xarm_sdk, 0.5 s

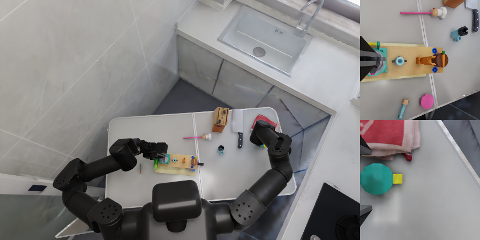R 387 -573 67, -15 -21 -97, -81 59 0, 68. L 306 72 249, -9 -46 -88, -98 19 0, 6. Camera 76 -20 1373, 35 -2 -93, -8 -100 0
right.set_servo_cartesian([386.8, -573.1, 66.8, -179.8, -15.1, -125.9])
right.set_gripper_position(544)
left.set_servo_cartesian([306.0, 71.6, 249.3, 180.0, -28.0, -100.8])
left.set_gripper_position(49)

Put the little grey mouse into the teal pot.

right.set_servo_cartesian([386.8, -572.8, 66.9, -179.8, -15.1, -125.9])
right.set_gripper_position(549)
left.set_servo_cartesian([305.4, 72.6, 233.2, 179.8, -28.1, -100.7])
left.set_gripper_position(21)
